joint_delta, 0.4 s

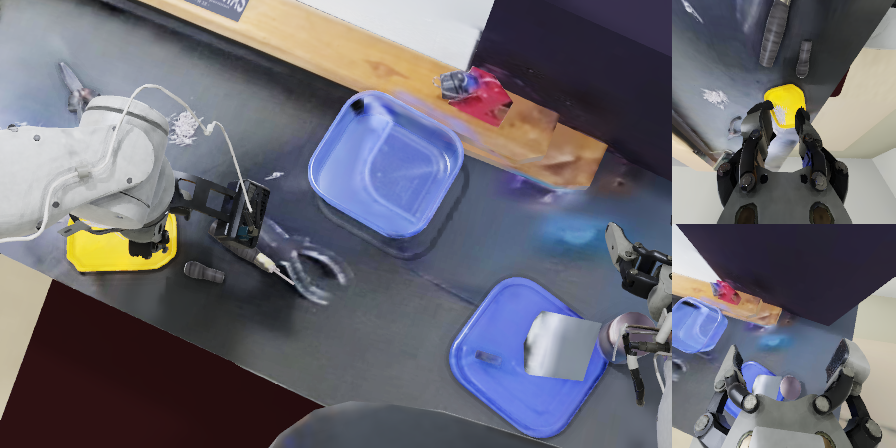R joints -88 -73 90 -127 -74 2 63, 461 -237 190, 82 13 -56, 16 -99 0, 120. L joints -1 -29 21 -108 30 -32 -61, 344 293 86, 1 3 -100, -100 -7 -1, 28. Camera 177 38 1018, 23 7 -97, 27 -96 0

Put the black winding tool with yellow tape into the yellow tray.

L526416487559614384642509
